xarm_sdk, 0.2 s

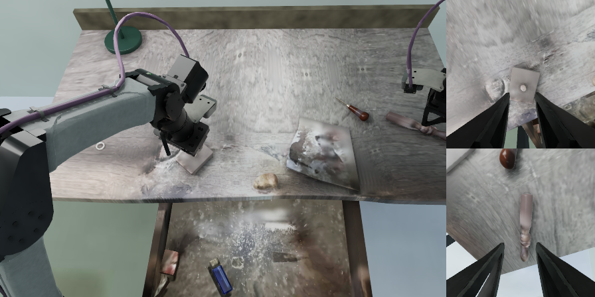R 470 -398 75, 1 7 -100, 89 -45 -2, 47. L 382 151 68, 21 -9 -97, -46 -89 -1, 39. Camera 19 29 672, 50 7 -86, 5 -100 -5
right.set_servo_cartesian([469.5, -398.1, 75.3, -178.6, -4.0, 63.4])
right.set_gripper_position(444)
left.set_servo_cartesian([382.2, 150.8, 67.9, -179.2, -13.3, -27.4])
left.set_gripper_position(369)

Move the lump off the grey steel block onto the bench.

right.set_servo_cartesian([472.1, -397.5, 84.0, -179.8, -4.7, 63.6])
right.set_gripper_position(455)
left.set_servo_cartesian([380.5, 149.0, 51.1, -179.4, -11.8, -27.8])
left.set_gripper_position(359)
